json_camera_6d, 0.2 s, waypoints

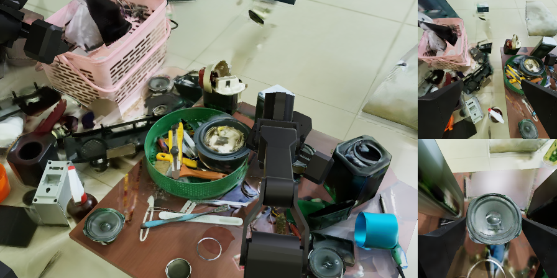R 198 40 969, 42 14 90, 79 43 -44, 76. L -295 -177 763, 39 3 92, 85 37 -37, 86. Camera 769, 0 -70 -72
{"right": {"position": [0.198, 0.040, 0.969], "rotation": [0.442, -0.894, -0.070, 0.792, 0.426, -0.436], "gripper": 0.076}, "left": {"position": [-0.295, -0.177, 0.763], "rotation": [0.356, -0.927, -0.116, 0.851, 0.373, -0.369], "gripper": 0.086}}

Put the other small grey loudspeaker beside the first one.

{"right": {"position": [0.198, 0.037, 0.967], "rotation": [0.442, -0.894, -0.073, 0.792, 0.427, -0.436], "gripper": 0.049}, "left": {"position": [-0.295, -0.177, 0.763], "rotation": [0.354, -0.928, -0.117, 0.852, 0.372, -0.368], "gripper": 0.086}}
